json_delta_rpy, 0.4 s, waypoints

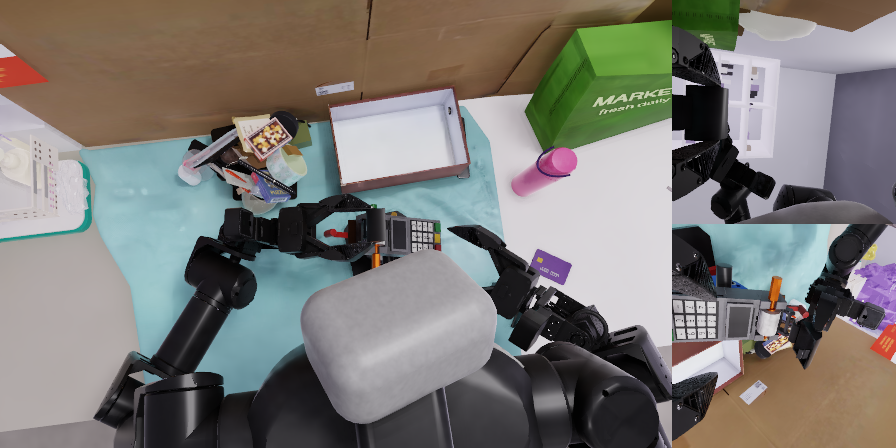R 211 -150 262, 62 68 -38, 75 -40 52, 72. L 256 -27 312, -10 -90 41, -99 12 3, 54. Camera 139 44 1116, 16 -2 -99, -12 -99 0

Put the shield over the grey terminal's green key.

{"right": {"position": {"x": -0.4, "y": 0.1, "z": -0.1}, "rotation": {"roll": 0.0, "pitch": 0.0, "yaw": -0.1}, "grip": 0.80}, "left": {"position": {"x": -0.4, "y": -2.5, "z": -1.3}, "rotation": {"roll": -0.2, "pitch": -0.9, "yaw": 0.2}, "grip": 0.14}}
